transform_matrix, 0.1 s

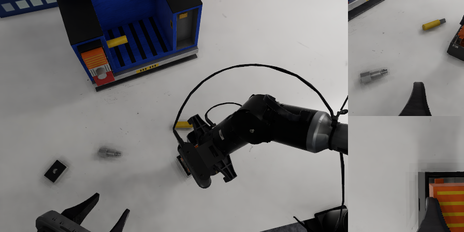R 214 -15 83, 1 37 -93, 95 30 13, 45. L 145 172 163, 64 -55 -53, -65 -76 0, 57. Camera 91 66 683, 36 -9 -93, -24 -97 0
right matrix: -0.323 0.946 0.014 0.214 0.881 0.295 0.369 -0.015 0.345 0.131 -0.929 0.083; gripper: 0.045
left matrix: 0.408 -0.651 0.641 0.145 -0.345 -0.759 -0.552 0.172 0.845 0.004 -0.534 0.163; gripper: 0.057

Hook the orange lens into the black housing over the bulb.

right matrix: -0.320 0.947 0.016 0.216 0.881 0.291 0.374 -0.013 0.349 0.134 -0.927 0.083; gripper: 0.034
left matrix: 0.406 -0.651 0.641 0.145 -0.347 -0.759 -0.552 0.172 0.846 0.001 -0.534 0.163
